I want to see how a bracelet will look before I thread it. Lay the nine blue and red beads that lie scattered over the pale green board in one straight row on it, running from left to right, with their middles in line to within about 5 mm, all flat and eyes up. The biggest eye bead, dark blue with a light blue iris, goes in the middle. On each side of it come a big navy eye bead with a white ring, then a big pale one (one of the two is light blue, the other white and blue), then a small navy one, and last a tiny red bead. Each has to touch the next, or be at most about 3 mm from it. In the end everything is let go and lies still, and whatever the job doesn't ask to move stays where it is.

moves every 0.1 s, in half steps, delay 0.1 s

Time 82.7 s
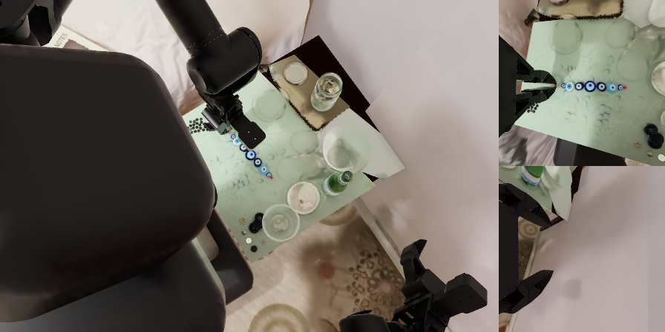C578 R604708247555559559573500432094e489669191 L485744326500600500426500433005e450628370

L503506497
L508504492
L509504490
L507502497
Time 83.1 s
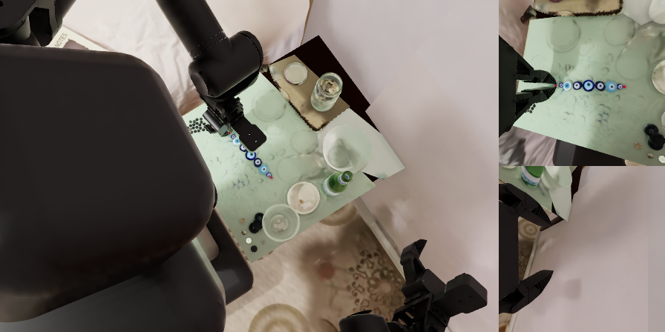C578 R604708247555559559573500432094e489669191 L486746325500600500426500433005e451629370

hold
hold
hold
L502500500500500500540
L502498500500500500540
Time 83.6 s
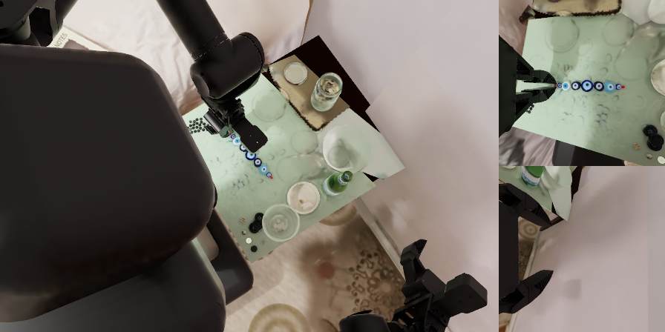C578 R604708247555559559573500432094e489669191 L486746324500600500426500433008e452630369

L502498500500500500540
L500498500500500500540
L498500500500500500540
L500500500500500500532
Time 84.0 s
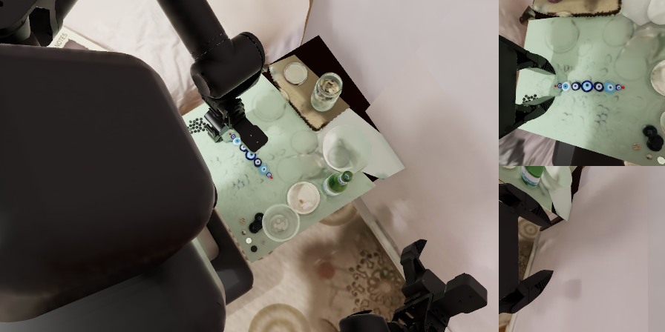C578 R604708247555559559573500432094e489669191 L487746324500600500426500433059e452629369

L500484500500500500518
L500468500500500500508
L504446499
L504432499
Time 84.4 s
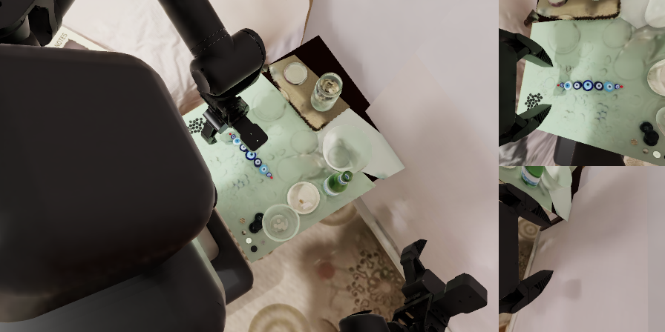C578 R604708247555559559573500432094e489669191 L486741324499600500426499433084e451628370

L506440499
L506452501
L502474500
L504490501
